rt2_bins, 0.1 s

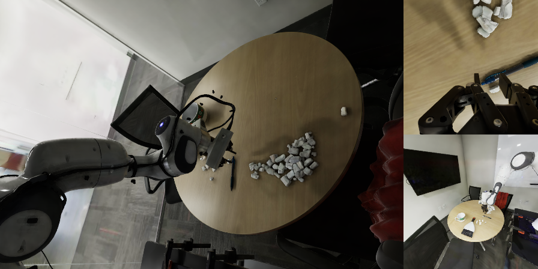R 557 -84 56, 1 -1 -100, -90 43 -1, 35. Camera 291 -615 741, 37 67 -64, 12 -72 -68

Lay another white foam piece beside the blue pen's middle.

0 126 118 128 128 128 107 152
